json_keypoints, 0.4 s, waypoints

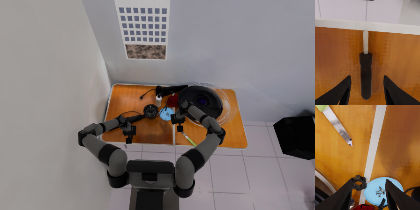R 430 -154 131, 0 -1 -100, -16 99 -1, 44. L 358 205 32, -1 0 -100, -9 100 0, 44. Camera -117 -32 1300, 51 3 -86, 5 -100 0
{"right": {"points": [429.8, -153.0, 251.4, 434.8, -185.6, 131.7, 424.3, -122.3, 131.2]}, "left": {"points": [359.1, 204.9, 151.7, 354.5, 236.6, 31.7, 360.6, 172.9, 31.7]}}

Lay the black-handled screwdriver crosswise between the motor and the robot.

{"right": {"points": [429.9, -153.2, 251.3, 434.9, -186.3, 131.6, 424.4, -122.1, 131.1]}, "left": {"points": [360.0, 204.1, 134.3, 356.2, 236.5, 14.3, 362.4, 171.7, 14.3]}}
